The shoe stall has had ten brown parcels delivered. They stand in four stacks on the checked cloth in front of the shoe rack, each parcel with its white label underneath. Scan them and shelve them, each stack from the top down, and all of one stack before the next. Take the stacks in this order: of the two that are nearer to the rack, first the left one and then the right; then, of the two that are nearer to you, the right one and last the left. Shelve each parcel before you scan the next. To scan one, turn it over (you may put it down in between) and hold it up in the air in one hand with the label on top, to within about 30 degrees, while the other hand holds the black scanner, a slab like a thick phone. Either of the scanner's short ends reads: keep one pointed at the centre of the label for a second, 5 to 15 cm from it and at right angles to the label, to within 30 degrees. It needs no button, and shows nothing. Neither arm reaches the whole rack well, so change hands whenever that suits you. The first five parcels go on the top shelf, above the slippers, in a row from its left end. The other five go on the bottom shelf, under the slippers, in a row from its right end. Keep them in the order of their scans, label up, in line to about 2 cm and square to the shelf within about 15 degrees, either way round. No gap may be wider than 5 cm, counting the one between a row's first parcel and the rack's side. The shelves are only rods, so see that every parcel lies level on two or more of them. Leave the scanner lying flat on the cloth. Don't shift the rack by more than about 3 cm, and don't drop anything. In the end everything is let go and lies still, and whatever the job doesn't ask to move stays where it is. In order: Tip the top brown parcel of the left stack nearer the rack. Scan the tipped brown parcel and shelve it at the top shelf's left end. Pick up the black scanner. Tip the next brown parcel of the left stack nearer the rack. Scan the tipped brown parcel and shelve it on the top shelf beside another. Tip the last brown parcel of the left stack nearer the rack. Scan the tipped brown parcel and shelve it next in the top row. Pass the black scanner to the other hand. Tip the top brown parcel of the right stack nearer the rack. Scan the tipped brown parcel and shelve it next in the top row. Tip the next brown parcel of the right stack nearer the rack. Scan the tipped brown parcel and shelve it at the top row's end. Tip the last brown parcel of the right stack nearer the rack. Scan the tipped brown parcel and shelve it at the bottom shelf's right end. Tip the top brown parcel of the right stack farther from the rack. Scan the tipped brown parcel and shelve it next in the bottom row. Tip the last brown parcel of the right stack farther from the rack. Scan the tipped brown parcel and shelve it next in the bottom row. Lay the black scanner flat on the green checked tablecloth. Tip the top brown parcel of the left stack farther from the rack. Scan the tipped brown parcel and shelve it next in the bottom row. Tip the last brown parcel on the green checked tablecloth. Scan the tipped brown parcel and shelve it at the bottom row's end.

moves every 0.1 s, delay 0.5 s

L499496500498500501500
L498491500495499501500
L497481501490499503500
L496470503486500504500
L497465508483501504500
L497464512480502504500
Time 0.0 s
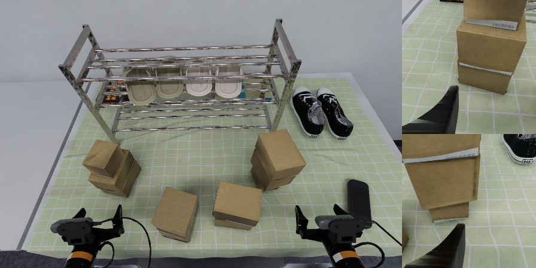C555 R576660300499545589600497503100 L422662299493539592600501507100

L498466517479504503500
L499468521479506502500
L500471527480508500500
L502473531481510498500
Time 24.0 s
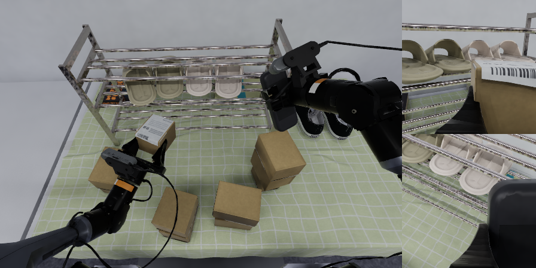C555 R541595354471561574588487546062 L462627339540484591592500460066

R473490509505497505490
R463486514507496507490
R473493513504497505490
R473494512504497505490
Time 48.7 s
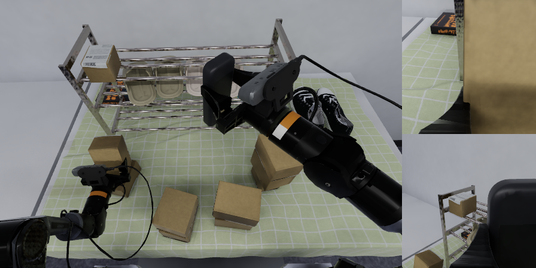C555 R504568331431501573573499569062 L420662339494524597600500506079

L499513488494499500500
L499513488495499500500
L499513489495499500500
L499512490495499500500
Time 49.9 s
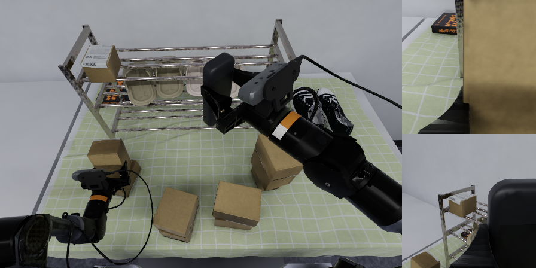C555 R504568331431501573573499569062 L420663336494525597600500506080

L500503500
hold
hold
hold
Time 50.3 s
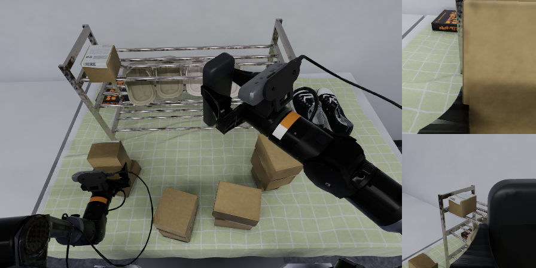C555 R504568331431501573573499569062 L420664335494526596600500506080

L500499502501500500514
L500498502501500500514
L500497502502500500507
L499488506506500500500
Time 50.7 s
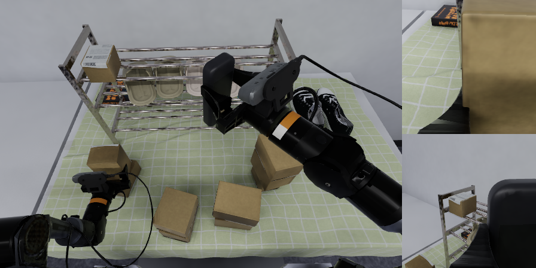C555 R504568331431501573573499569062 L420665335494528596600500506080

L499487506506500500500
L500488505506500500500
L500489505503500500500
L500490505500500500500
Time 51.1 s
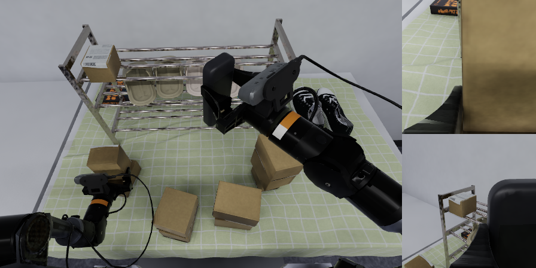C555 R504568331431501573573499569062 L420669333494534594600500506093

L500489504495500500500
L501490502491500499500
L501488501488500499500
L501487500486500498500
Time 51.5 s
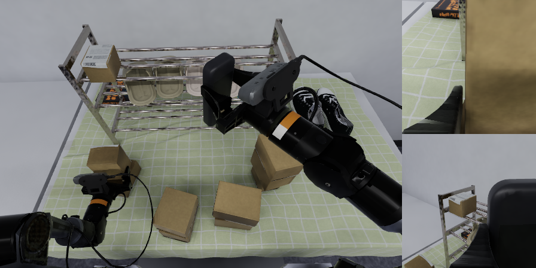C555 R504568331431501573573499569062 L420667334494531595600500507093

L501486500483500498500
L501486499482500498500
L500489498479500498500
L499493498478499498500
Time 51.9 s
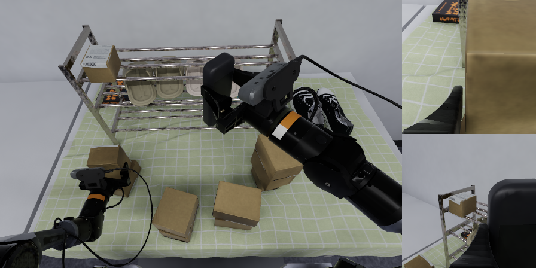C555 R504568331431501573573499569062 L419662335493536593600500507093

L501497496476500497500
L503500495475500497500
L504503495474501497500
L504505495473501496500
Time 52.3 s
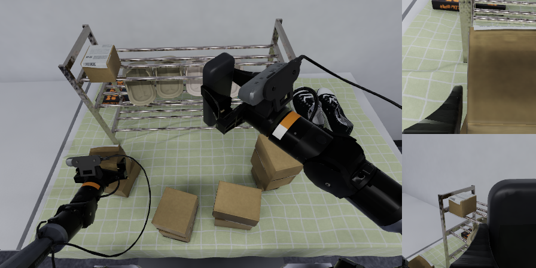C555 R504568331431501573573499569062 L419657336493552585600500508093

L503506494472501497500
L503506494472501497500
L502506493473500497500
L502506493473500497500
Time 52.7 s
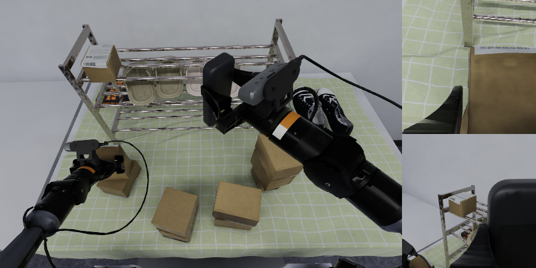C555 R504568331431501573573499569062 L419655337495571570600500508093

L502506493473500497500
L502505492474500497500
L502504492479500498500
L502502492484500499500
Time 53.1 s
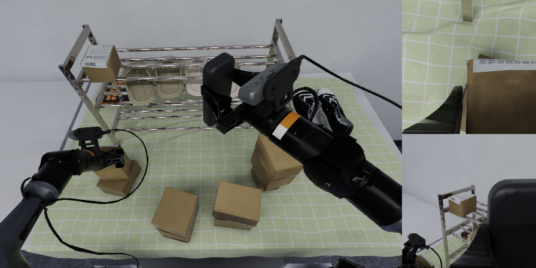C555 R504568331431501573573499569062 L419656337497588547600499507093

L501501493490500499467
L502500494494500500467
L502500495496500500480
L501500494497500500484
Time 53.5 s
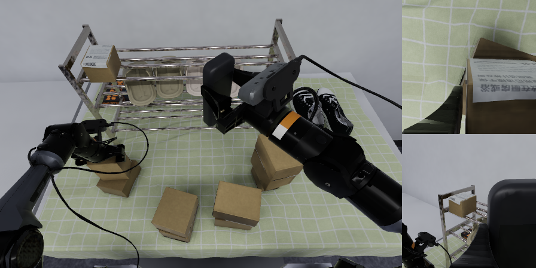C555 R504568331431501573573499569062 L419657337499598522600499507093

L502500495497500500484
L502500495497500500484
L502500496
L501500497
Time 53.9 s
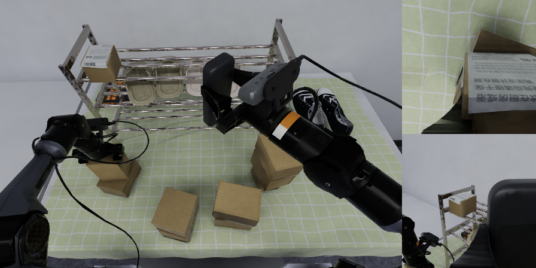C555 R504568331431501573573499569062 L419657336500599516600499508077

L500500498
hold
hold
hold
L500495500502500500490
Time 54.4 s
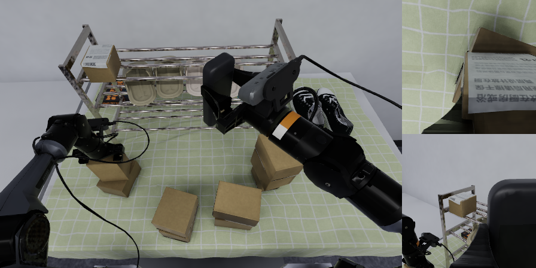C555 R504568331431501573573499569062 L420657336500599515600499508077

L500489500505500500490
L501479501511501501490
L501468502516501501490
L505467505521502502490
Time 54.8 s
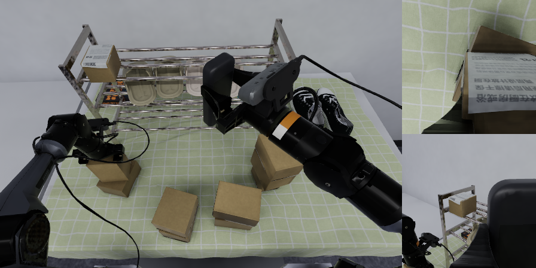C555 R504568331431501573573499569062 L420657335500599514600499508077

L509470510525504502490
L514477512527505502490
L517481513528506501490
L518482512528507501490
L519480511528507500490
L519478509529507500490
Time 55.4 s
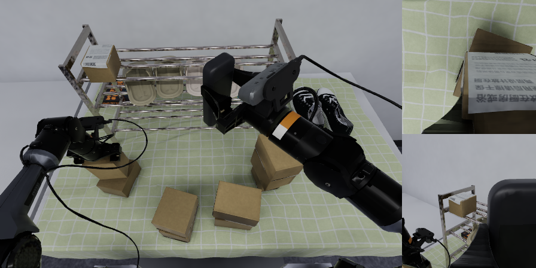C555 R504568331431501573573499569062 L421649334499596529600499506077

L519476508529507499490
L520474505530507499490
L520472503530507498490
R494498502500499499490 L520471501530506497490
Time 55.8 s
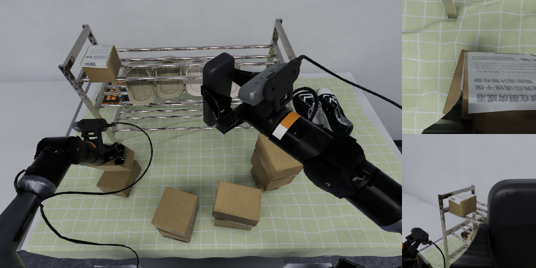C555 R504568331431501573573499569062 L427647335501586551600499499077

R488497504 L519470500529506497490
R474495509500497500490 L520471504528506496490
R464495512499495500490 L520472509528506496490
R467497510499495500490 L516475511523505496490
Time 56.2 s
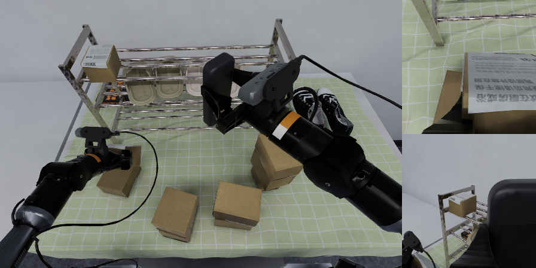C555 R504568331431501573573499569062 L433644334507570571599500490077

R465498508499495499490 L517475514522505496490
R461497508500495499490 L519475516522505496490
R462497507500495500490 L519478517521505496490
R461500506500495499490 L520479515521505495490
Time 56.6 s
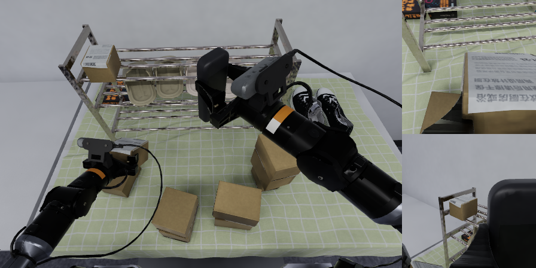C555 R498566334430501571571499570062 L440640334515551584598499483077

R459502506500495499490 L521479512522505494490
R462502504500496499490 L519479510521505494490
R464504503500496499490 L517477506521505494490
R467504502499496500490 L516477503519504494490
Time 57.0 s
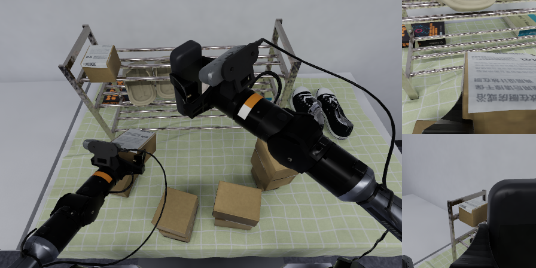C555 R486566337426501568568499574062 L446637338522536591597500476077

R471503501500496500490 L515477500518504494490
R476503500500497500490 L512479500516504495490
R482502498 L510479498516503494490
R486500498500498500490 L510480496516503495490
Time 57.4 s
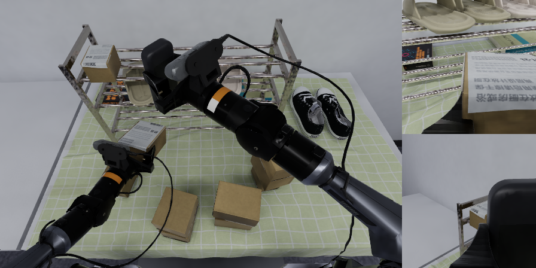C555 R474567340423501564564499577062 L452636341529520594596500470077

R489499497 L509480495515503495490
R491499497 L507480495514503495490
R492499497 L506481496513502495490
R494499497 L506481495512502495490
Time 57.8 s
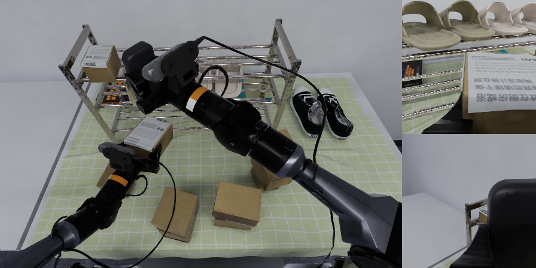C555 R466569341421502562562499579062 L457634341534508594594500466077

R496498497 L506481493512502495490
R498498497 L503482494511502496490
R498498497 L500484495509501497490
R498498497 L499485497508500497490
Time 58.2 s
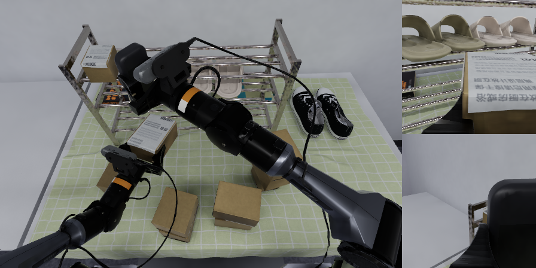C555 R463570342421501561561499579062 L460633340538498593593500462077

R499498497 L498487498507499497490
R499499498 L498486498506499497490
L498487498506499498490
L497489499505499498490
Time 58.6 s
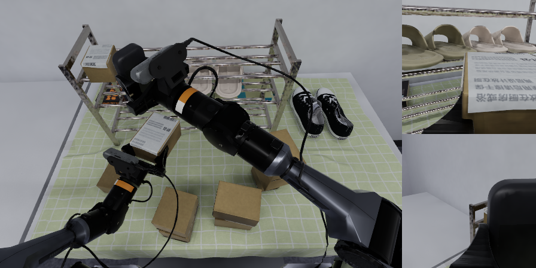C555 R462570342421501561561499579062 L462631339540492591591500460077

L498491499504499498490
L498495499
L499498500
hold
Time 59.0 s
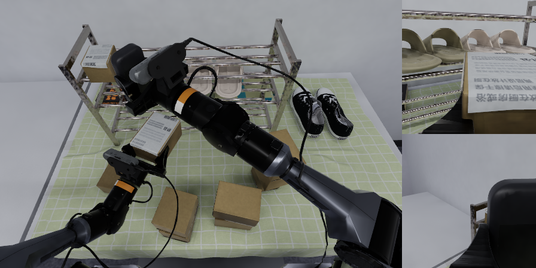C555 R462569341421502561561499579062 L463630338541490591591500459077

hold
hold
hold
hold
